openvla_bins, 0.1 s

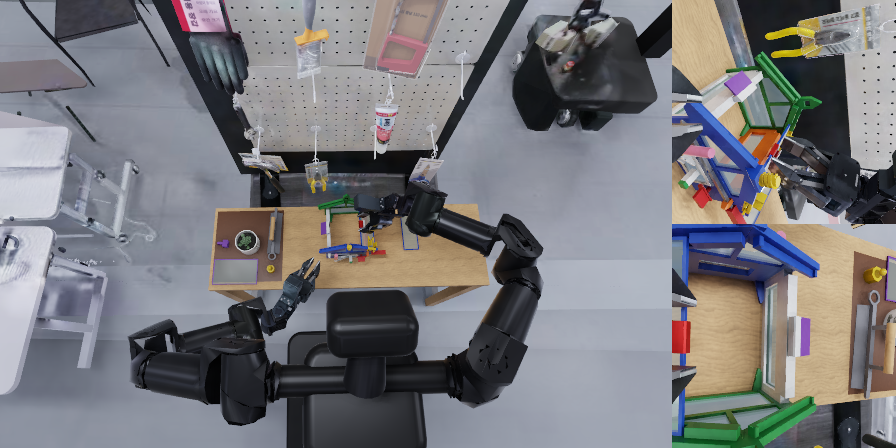R 92 -4 1227, -51 29 81, -6 -95 31, 45. L -72 132 1169, 46 -68 58, 87 46 -16, 17. Camera 1354, 0 -32 -95

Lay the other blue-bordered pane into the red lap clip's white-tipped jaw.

133 125 121 128 128 128 110 128 128 128 128 128 128 40
